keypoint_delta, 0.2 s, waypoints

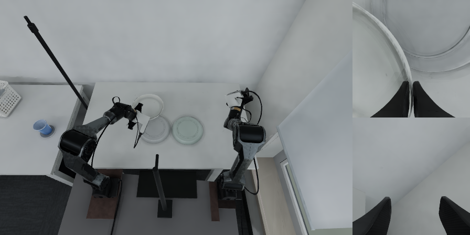R 363 764 639, 40 -1 91, 63 -73 -29, 49. L -192 874 537, 16 91 38, -36 41 -83, 3. Camera 964, 1 85 53, 100 -1 0

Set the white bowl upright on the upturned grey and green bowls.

R501500500495505501501498499 L533505476504503488504509480
